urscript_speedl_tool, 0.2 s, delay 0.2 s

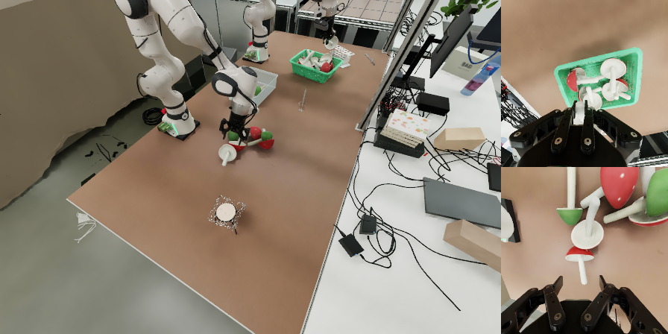R -112 730 702, -29 94 -18, 92 22 -31, 81. L 505 602 1507, 20 97 15, -61 0 79, 20. Camera 874, -2 80 59, 100 2 0

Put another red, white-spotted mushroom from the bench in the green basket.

speedl(in_tool([0.000, 0.003, -0.001, -0.03, -0.01, -0.02]), a=5) # right
rq_move(21) # right
speedl(in_tool([-0.001, -0.001, 0.000, 0.00, -0.01, 0.00]), a=5) # left
rq_move(255) # left
